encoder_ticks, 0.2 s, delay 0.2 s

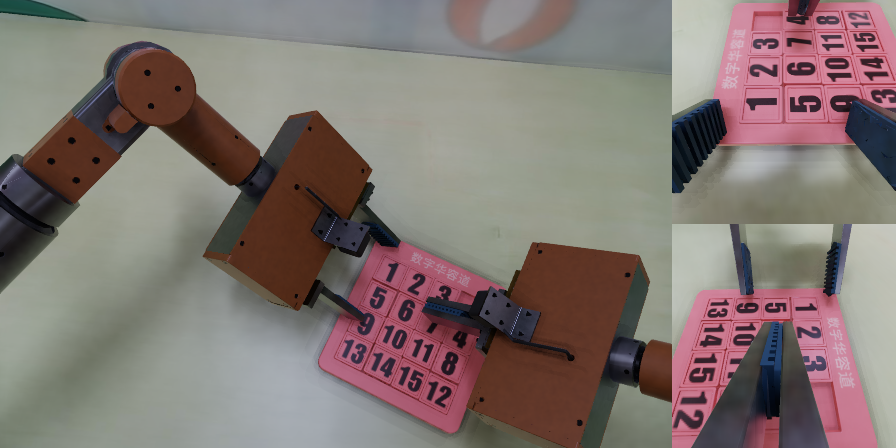R joints 90 -104 -81 -104 34 86 -71, 349 -69 51, 36 68 -64, 88 -47 1, 0. L joints -116 -93 133 -80 -58 86 70, 396 -1 26, -32 -63 -71, -89 45 0, 79. Camera 242 41 556, 37 -2 -93, -1 -100 1
3072,864,1127,861,2431,3021,1239,0,733,992,3563,1133,1390,3028,2846,79

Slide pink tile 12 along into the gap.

3018,866,1119,842,2443,2995,1217,0,733,992,3563,1133,1390,3028,2846,79
